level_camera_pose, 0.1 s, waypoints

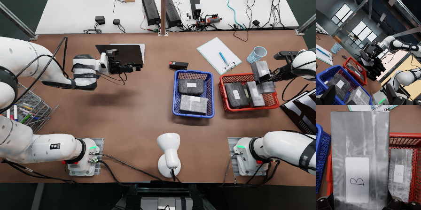R 590 705 372, -20 97 9, 97 19 14, 78. L -105 644 445, 100 0 0, 0 -71 -70, 88. Camera 933, -2 95 32, 100 2 0
R647676343480597509597519514078 L474661361600500500500429430088

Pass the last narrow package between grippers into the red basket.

R661677343495600504599505511038 L474661361600500499500429430088
